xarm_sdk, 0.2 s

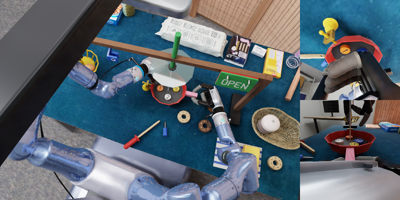R 465 -168 67, -12 98 -16, 99 12 0, 17, tips -22 87 131, -28 123 131, -29 83 76, -47 87 73, -63 88 64. L 463 -5 117, -21 -43 -88, 89 -45 1, 36, tips 32 81 134, 38 136 133, 36 85 76, 53 87 71, 70 91 66. Camera 21 -129 1083, 32 13 -94, 36 -93 0
right.set_servo_cartesian([465.1, -167.7, 66.6, 179.2, -80.6, 97.9])
right.set_gripper_position(146)
right.move_thumb(-22.5, 86.8, 131.2)
right.move_index(-27.6, 122.6, 130.9)
right.move_middle(-29.3, 83.3, 76.2)
right.move_ring(-47.1, 86.6, 73.0)
right.move_little(-63.5, 88.0, 64.1)
left.set_servo_cartesian([462.7, -4.8, 117.0, 179.6, 28.9, 63.1])
left.set_gripper_position(313)
left.move_thumb(32.5, 81.0, 134.2)
left.move_index(37.9, 135.9, 132.6)
left.move_middle(35.9, 84.7, 76.5)
left.move_ring(52.9, 86.7, 71.2)
left.move_little(70.5, 91.1, 65.5)

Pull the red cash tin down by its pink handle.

right.set_servo_cartesian([465.1, -167.7, 66.8, 179.0, -80.6, 98.1])
right.set_gripper_position(0)
right.move_thumb(-22.5, 86.5, 131.3)
right.move_index(-27.5, 121.9, 130.6)
left.set_servo_cartesian([440.2, 11.4, 121.4, 180.0, 28.1, 68.9])
left.set_gripper_position(381)
left.move_index(37.9, 135.3, 132.5)
